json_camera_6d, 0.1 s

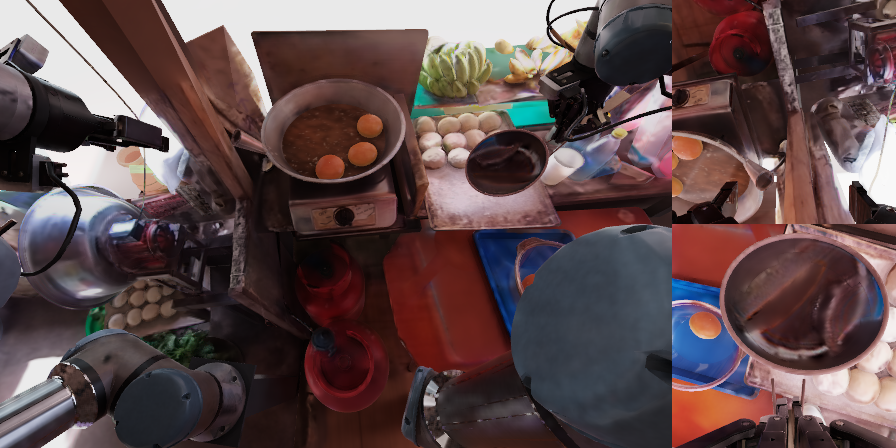R 469 -186 599, 27 48 84, -29 -79 54, 6. L -314 -128 462, 13 -3 99, -99 -7 13, 88. Camera 759, -5 -47 -88
{"right": {"position": [0.469, -0.186, 0.599], "rotation": [-0.917, 0.392, 0.076, -0.292, -0.787, 0.543], "gripper": 0.006}, "left": {"position": [-0.314, -0.128, 0.462], "rotation": [-0.063, 0.997, 0.040, -0.989, -0.068, 0.129], "gripper": 0.088}}

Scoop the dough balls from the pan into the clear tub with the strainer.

{"right": {"position": [0.372, -0.262, 0.622], "rotation": [-0.842, 0.529, -0.103, -0.513, -0.728, 0.456], "gripper": 0.000}, "left": {"position": [-0.314, -0.128, 0.462], "rotation": [-0.063, 0.997, 0.040, -0.989, -0.068, 0.129], "gripper": 0.088}}
